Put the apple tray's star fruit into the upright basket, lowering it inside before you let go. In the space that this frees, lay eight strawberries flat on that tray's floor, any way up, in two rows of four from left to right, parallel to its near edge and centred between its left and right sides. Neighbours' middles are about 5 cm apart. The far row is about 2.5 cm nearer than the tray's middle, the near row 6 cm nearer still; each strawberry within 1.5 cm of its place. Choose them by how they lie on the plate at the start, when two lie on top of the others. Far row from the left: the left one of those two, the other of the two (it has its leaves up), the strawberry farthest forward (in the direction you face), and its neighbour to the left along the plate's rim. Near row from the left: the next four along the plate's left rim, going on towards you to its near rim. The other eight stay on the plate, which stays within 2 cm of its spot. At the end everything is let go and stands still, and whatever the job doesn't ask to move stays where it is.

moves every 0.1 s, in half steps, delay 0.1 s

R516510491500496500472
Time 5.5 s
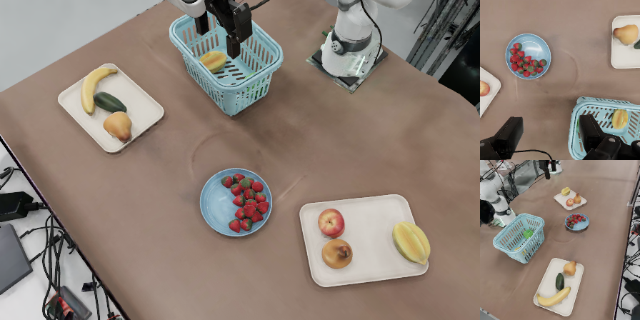C563 R490628378501600499428501570063e575574458

R532520482500494500472
R553534471500488500474
R567542463498484501482
R575546461497480503489
R578546464497478503500
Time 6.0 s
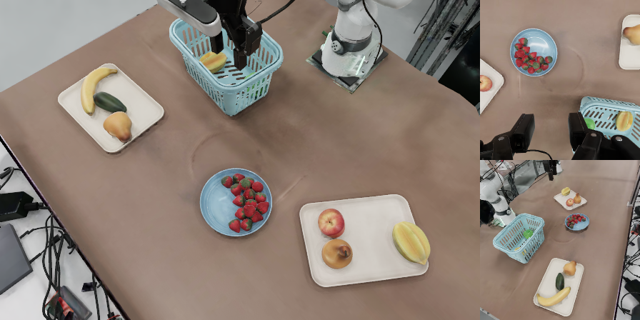C563 R496633373503600501424501565037e576574458

R580544468497478503500
R578544469496478502500
R576544470494476502500
R574546470494476502500
R574546470494476502500
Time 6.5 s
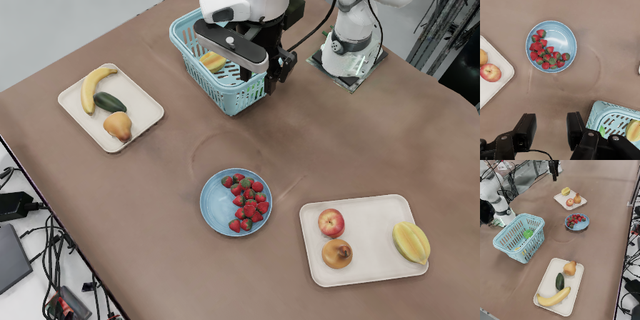C563 R510642365502600502416501555035e580573460

R576546470494476502500
R575544468494476502500
R577544467496476502500
R575544468496476500500
R575544466496476500500
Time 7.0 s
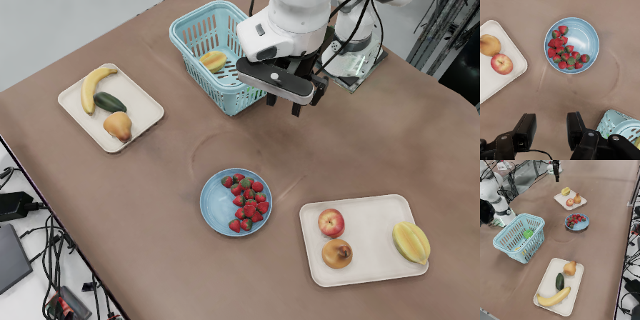C563 R524652358501600502410500543035e583573460

R573544467494476501500
R572544465494476501500
R574544464496476500500
R573544462496476500500
R571546459496476500500
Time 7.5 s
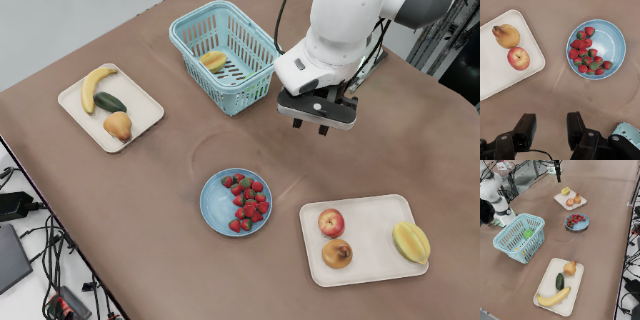C563 R538660351501600501404501529035e584573459

R571548457496476500500
R571550457496476500500
R571550457497476499500
R571548457497476499500
R568548456497476499500
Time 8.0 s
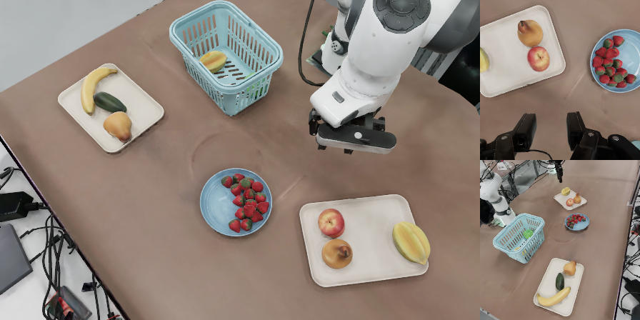C563 R552669344501600501401500516035e584573456

R567548454497476499500
R565548455498476501500
R565548455496476502500
R565548455496476502500
R563548454497476503500
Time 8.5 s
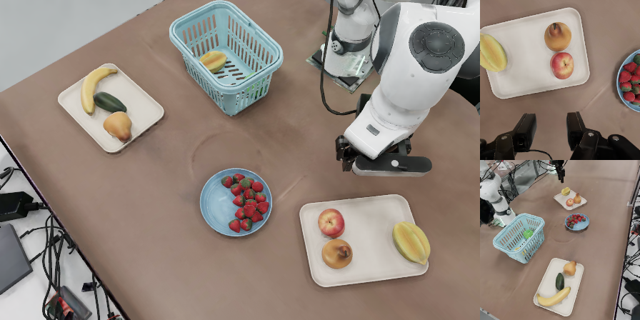C563 R566678336502600501400502503035e583575450

R561548454497474503500
R560548452498474505500
R559546451499474503500
R560544446499474503500
R561544444499474503500
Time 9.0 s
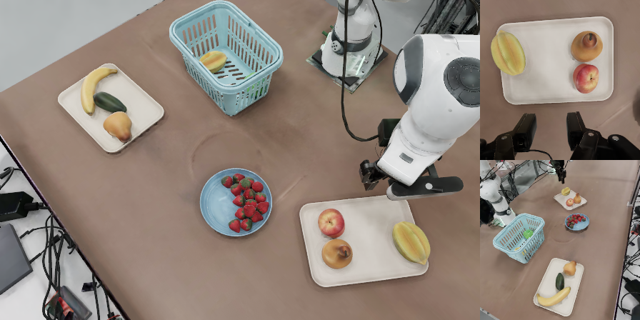C563 R580688330502600501401502489035e583577442

R562544441497474503500
R564546440497474503500
R564546440497476503500
R564546440498476501500
R564546440498476501500
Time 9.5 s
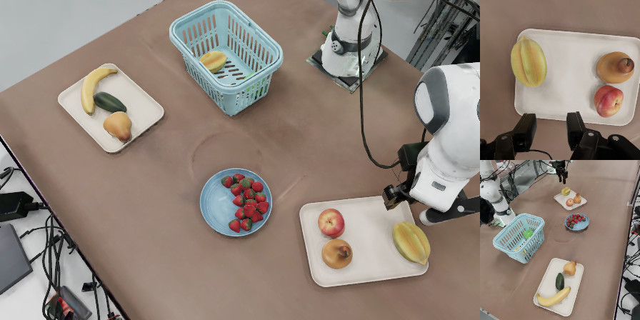C563 R593697323501600501403501474035e582581432

R562544441498476501500
R542532451496482502500
R537528454496484502500
R532524458496484502500
R531522461497484503500
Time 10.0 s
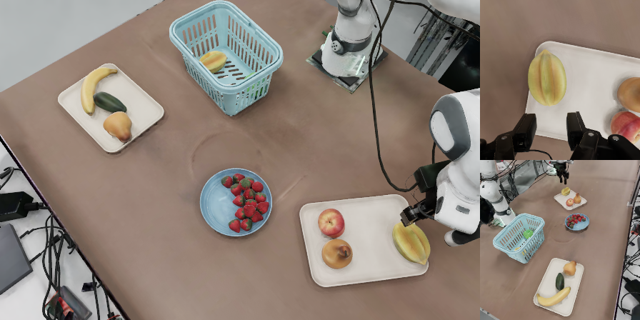C563 R603704317501600501407502464035e582586423

R530518463497486503500
R524516466496488502500
R520514470496490502500
R514512472496492502500
R512510473496492502500
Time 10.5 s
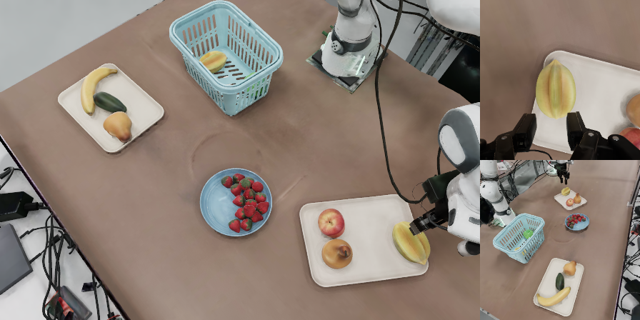C563 R609708314501600501409501459035e583589419

R513508475496494502500
R515508474496494502500
R511506476496494502500
R508504477496494502500
R503502481497496503500
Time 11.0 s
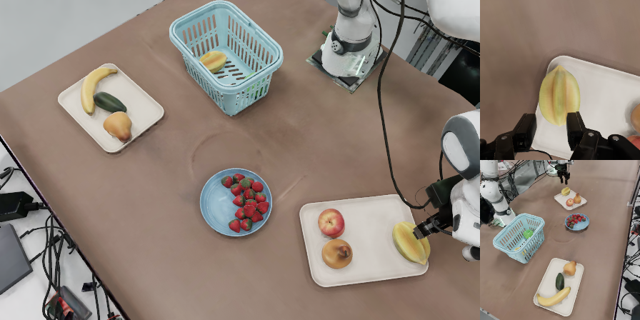C563 R611710312501600502410502457035e583591417

R501500482
R500498485
R500498485
R500498489
R499500492
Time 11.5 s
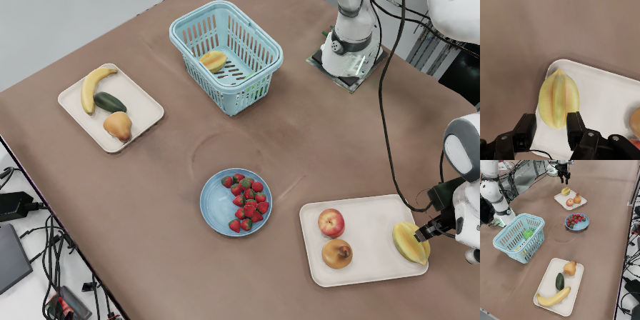C563 R611710310500600501410500456035e583591416

hold
hold
hold
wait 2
R495518504500508500500
R492538506500516500500
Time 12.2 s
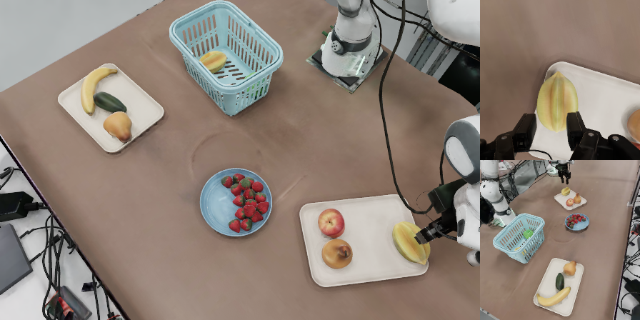C563 R611710309500600500410500456035e583592415

R490552507500518500500
R490558507500516500500
R492552508498512501500
R494542507498508501500
R496532506
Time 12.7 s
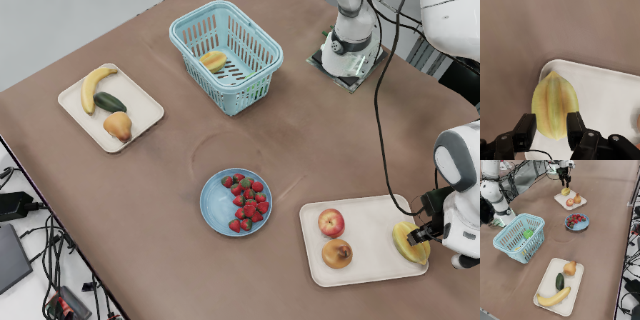C563 R610718310500600501407501464035e583595412

R496524506
R496522506
R496520506
R496520506
R496520506
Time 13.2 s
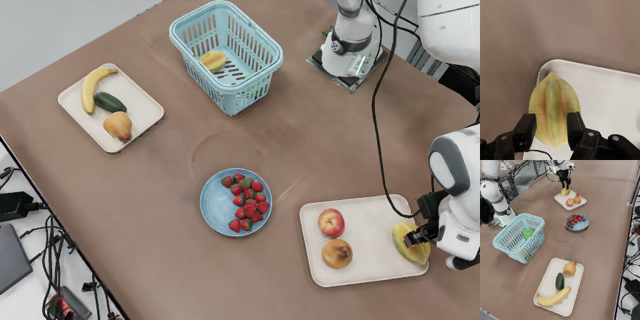C563 R610723310500600501406501465035e583596410

R496516506
R494510507
R494506507
R494502507
R496502506
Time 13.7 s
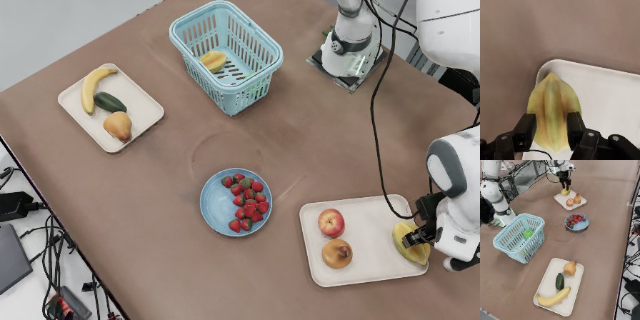C563 R610725310500600501406501465035e583597409

R496502506
R496502506498502501465
R497498508498502501465
R496496506500502500467
R494496507500502500475
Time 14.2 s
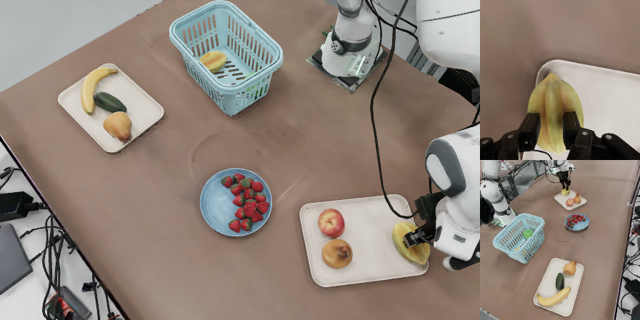C563 R610725310500600500406500466022e583597409

R496500506500500500482
R501500506500500500485
R501500506502500499485
R500500504502500499486
R500500504
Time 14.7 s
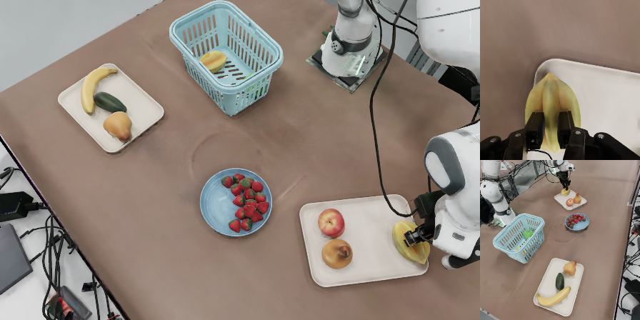C563 R610725310500600500406500466014e583596410

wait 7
R501482502
R501466502
R488448514500502500490
R478436525499504498490
R462436544497510499490
R453440557497512499490
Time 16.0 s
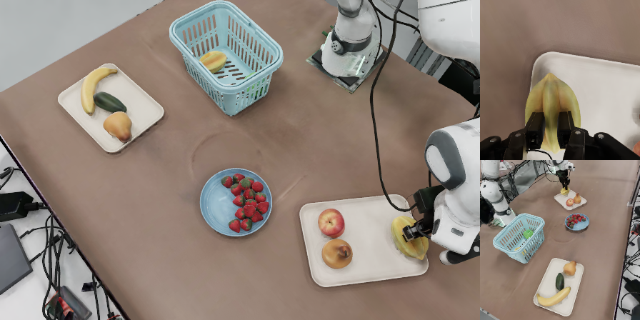C563 R607721313499600501405500469014e583593414

R447448569497514499490
R447452570497516499490
R449454570495516498490
R450454565495516498490
R449452563493516499490
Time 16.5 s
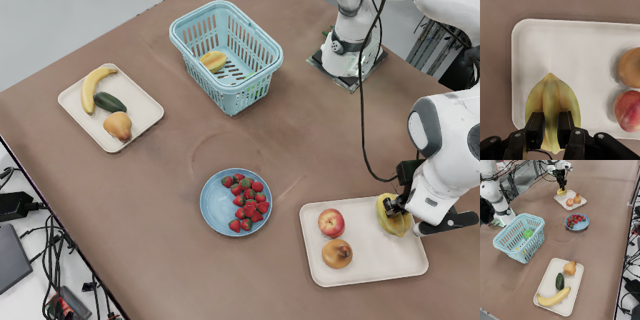C563 R596714326500600503402500480014e582584426

R447452560493514499490
R447452560491514499490
R446454558491514499490
R446454556491514499490
R443452555491514499490
